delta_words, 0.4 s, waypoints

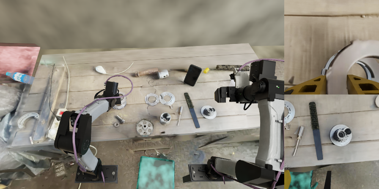R 376 587 356, 0 89 46, 100 0 1, 94. L -192 824 495, -11 80 59, 99 3 15, 21. Camera 898, -1 85 53, 100 1 0

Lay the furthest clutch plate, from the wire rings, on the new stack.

R right 0 tipaway 0 open 1 L left 9 down 18 near 1 tipaway 4 tipright 1 close 21
